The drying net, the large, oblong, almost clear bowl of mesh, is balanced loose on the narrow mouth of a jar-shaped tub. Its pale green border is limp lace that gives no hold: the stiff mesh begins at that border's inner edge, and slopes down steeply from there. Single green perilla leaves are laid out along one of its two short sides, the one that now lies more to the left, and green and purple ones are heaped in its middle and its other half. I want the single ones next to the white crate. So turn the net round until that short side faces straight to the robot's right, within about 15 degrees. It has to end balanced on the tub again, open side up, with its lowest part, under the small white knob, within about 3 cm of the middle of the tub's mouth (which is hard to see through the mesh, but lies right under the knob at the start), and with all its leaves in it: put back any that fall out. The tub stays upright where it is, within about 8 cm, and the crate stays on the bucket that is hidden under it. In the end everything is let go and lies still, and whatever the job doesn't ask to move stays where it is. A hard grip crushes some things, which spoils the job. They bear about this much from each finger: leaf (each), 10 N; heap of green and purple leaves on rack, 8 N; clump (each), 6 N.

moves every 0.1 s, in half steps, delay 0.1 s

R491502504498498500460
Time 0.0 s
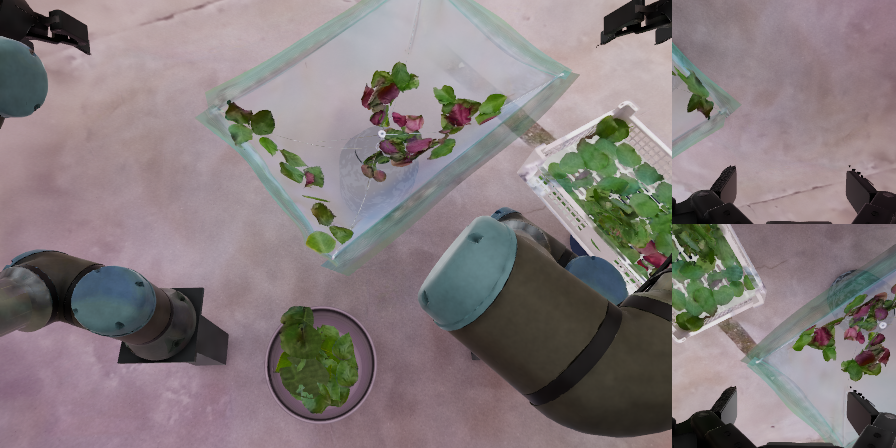C566 R617627393497589545400499495088 L382626387497589546400499494087

R481506508498496498460
R455514520493492497460
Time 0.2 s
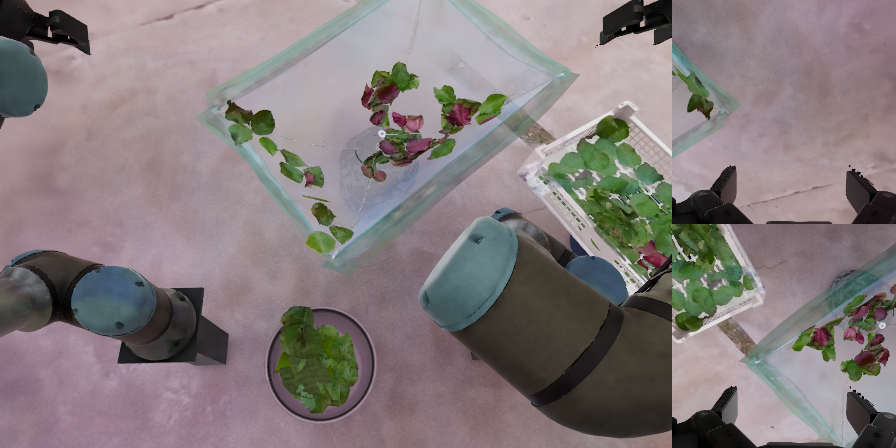C566 R617627394497589545400499494079 L382626387497589546400499494087

R437522529493488495470
R405538544489484496486
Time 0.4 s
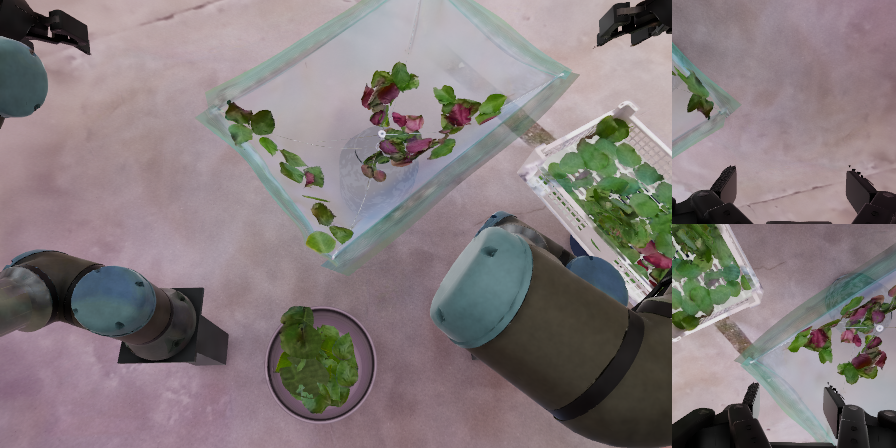C566 R612628396497590543400500492051 L382626387497589546400499494087

R389546552488482494494
R377560556485480495500
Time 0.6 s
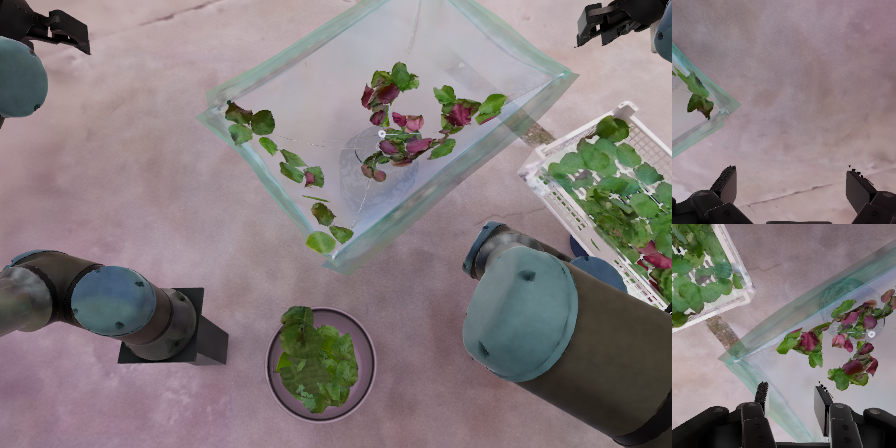C566 R604632400496592540401501486040 L382626387497589546400499494087

R379562554484480493500
R383566553486480493500
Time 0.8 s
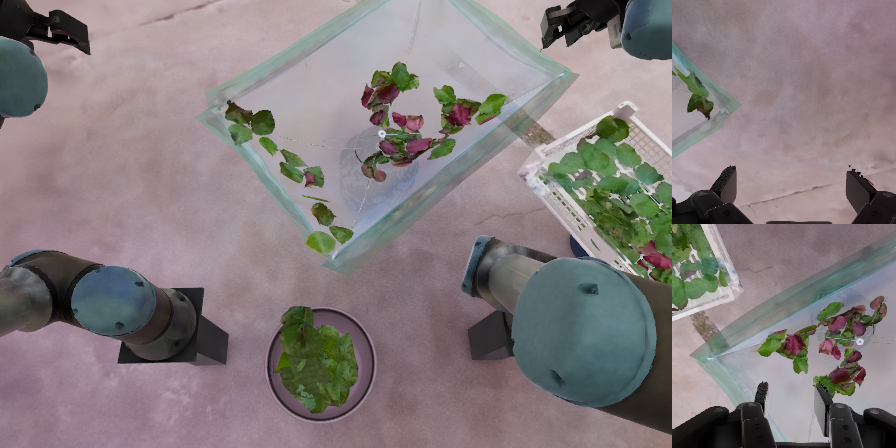C566 R592637405495594535402502480041 L382626387497589546400499494087

R383570553486480493500
R389578552487480495500
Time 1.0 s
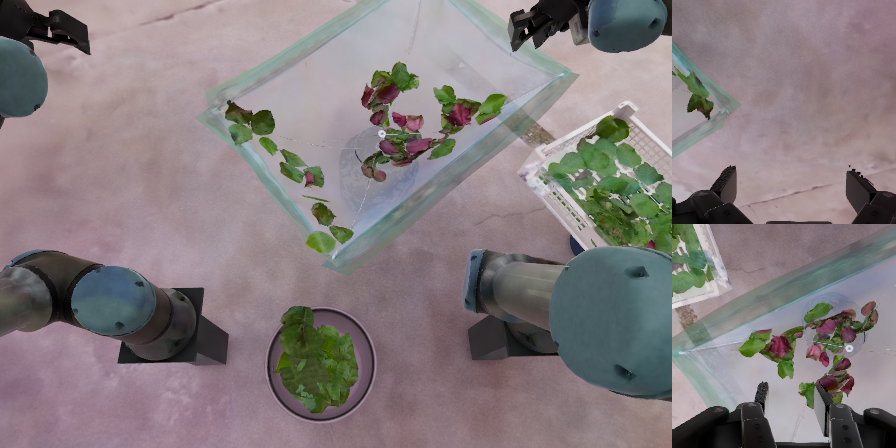C566 R582644409495595530404503474041 L382626387497589546400499494087

R391582551487480495500
R394590548487480495500
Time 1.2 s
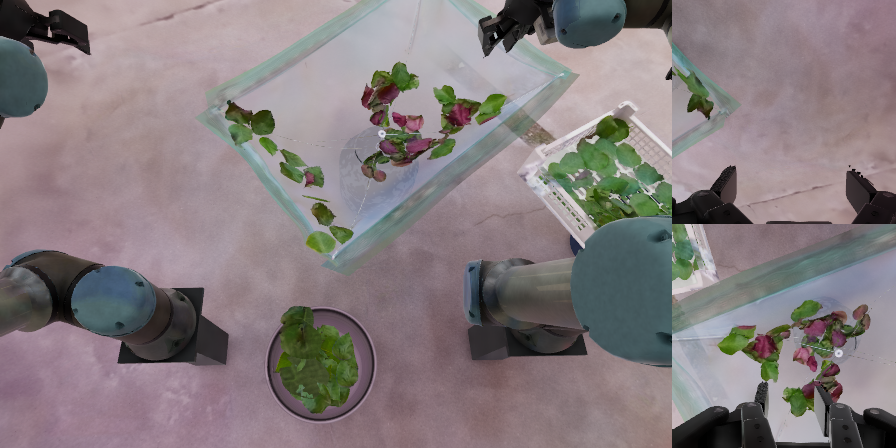C566 R571651414495597525405503467041 L382626387497589546400499494087

R396594548487480495500
R403600544487480495500
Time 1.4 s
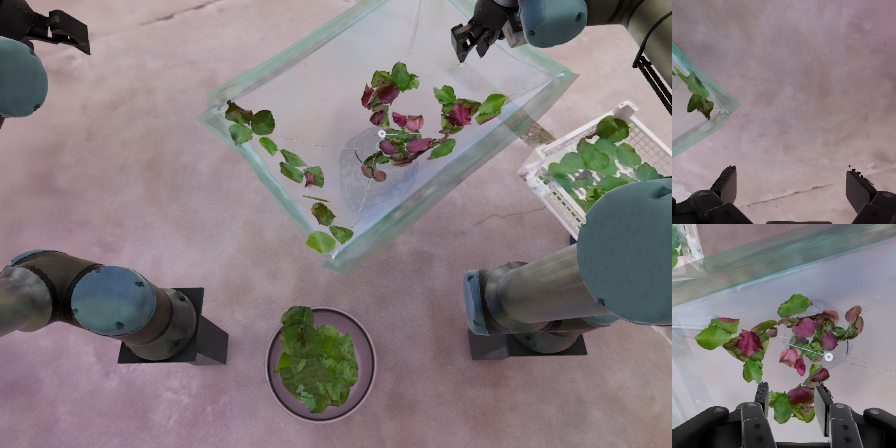C566 R562659418495598521408503461041 L382626387497589546400499494087

R407604541487480495500
R415610540486480493500
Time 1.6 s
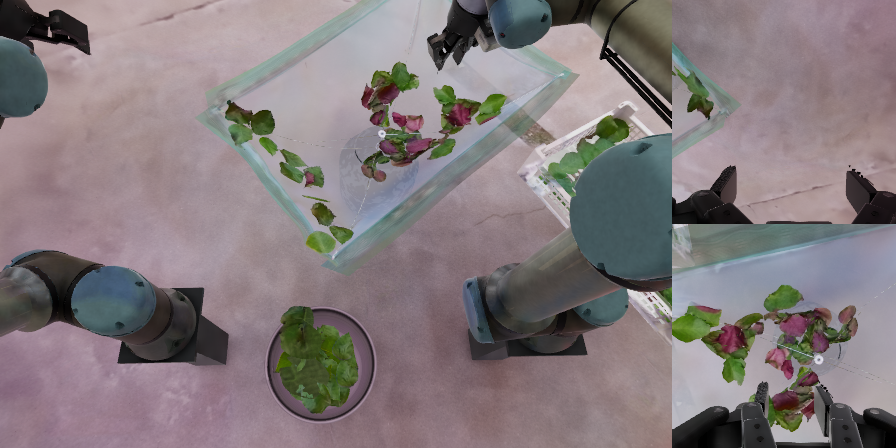C566 R553669422495599516411503455041 L382626387497589546400499494087

R419616539486480493500
R428622535488480494500
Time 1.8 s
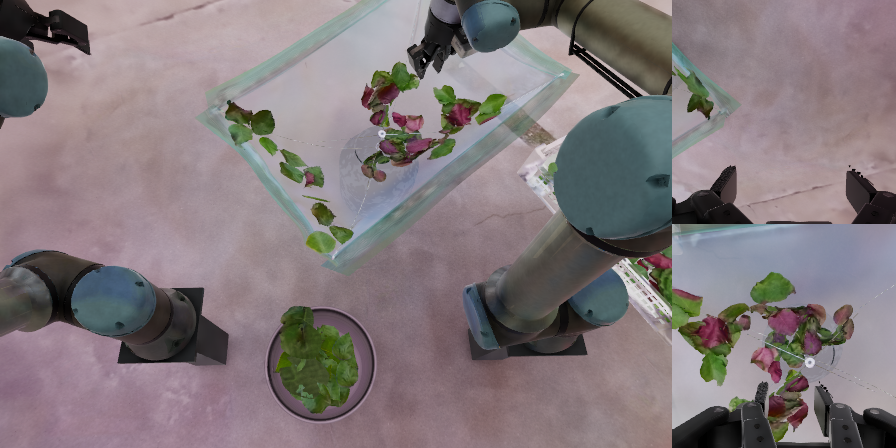C566 R545679426496599511414502450041 L382626387497589546400499494087

R433626529487480495500
R442632525488482494500
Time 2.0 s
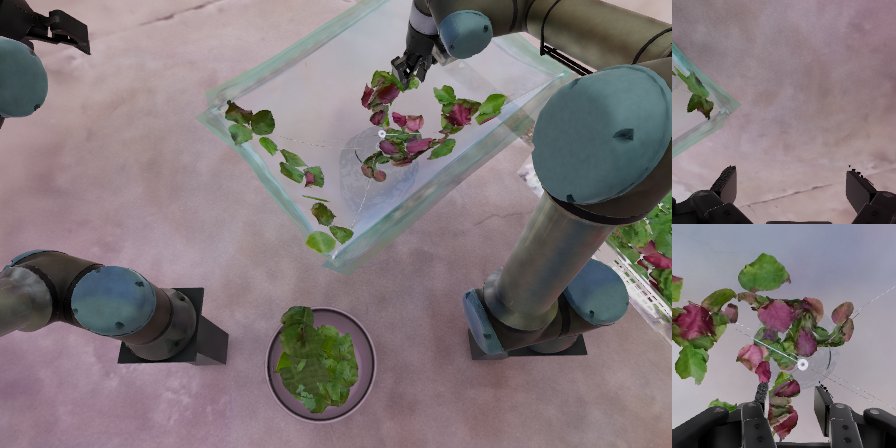C566 R539690429497600507417502444041 L382626387497589546400499494087

R448634524488484494500
R461632519493488497500
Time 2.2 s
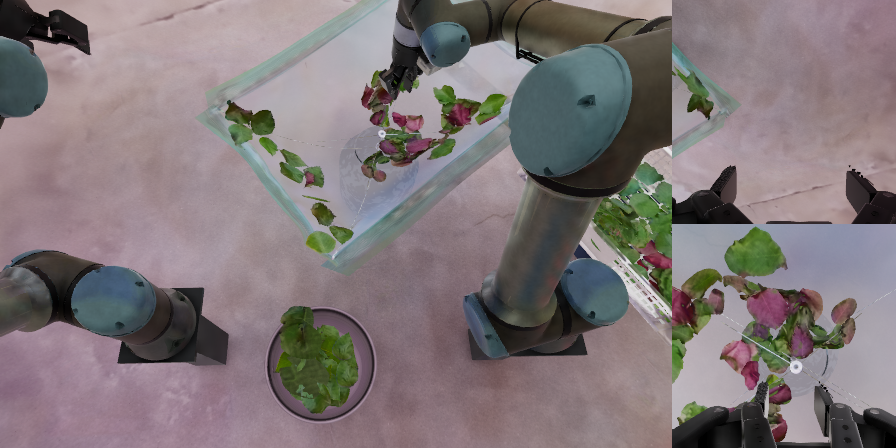C566 R533702431499600503420501440041 L382626387497589546400499494087

R469624515496492499500
R479602509
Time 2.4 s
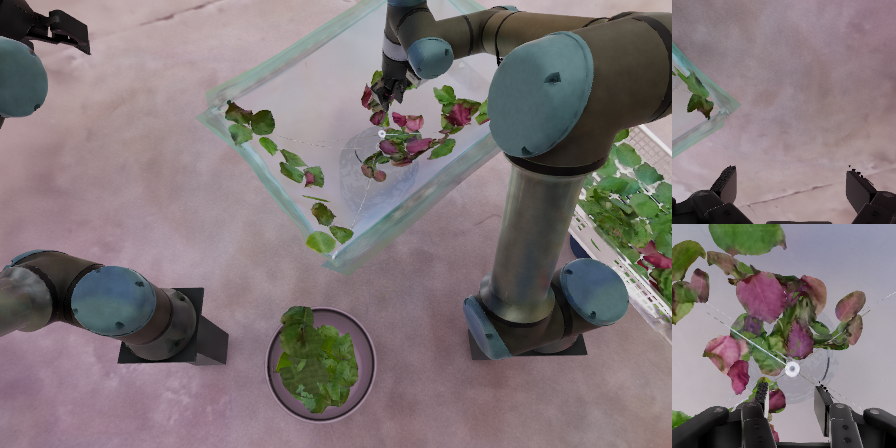C566 R530714433500600501422500437041 L382626387497589546400499494087

R484586504
R492556502
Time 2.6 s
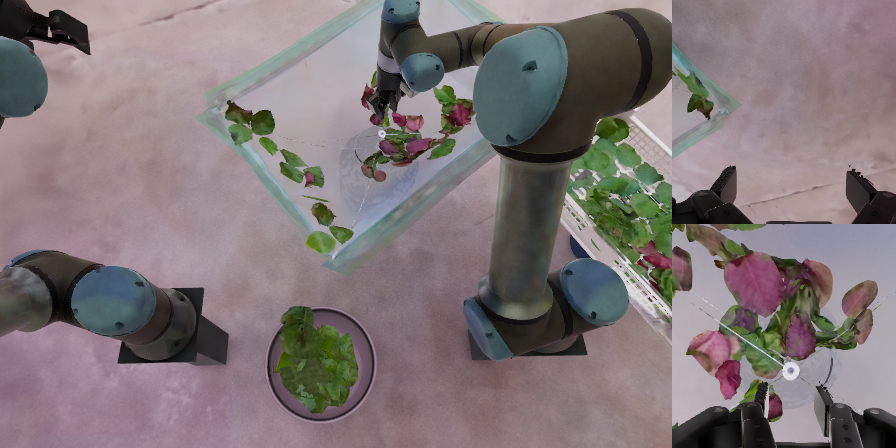C566 R528723434500600501423500436041 L382626387497589546400499494087

R496540501
R498518500
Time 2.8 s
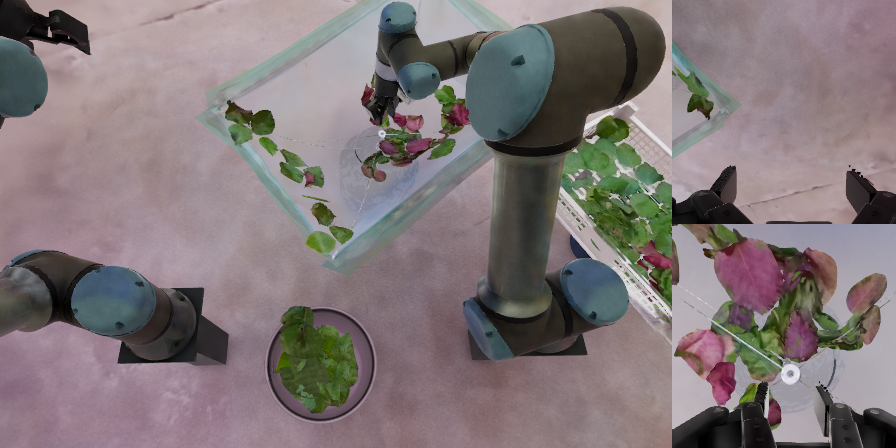C566 R528728434500600500423500436041 L382626387497589546400499494087

R500508498
R500502498
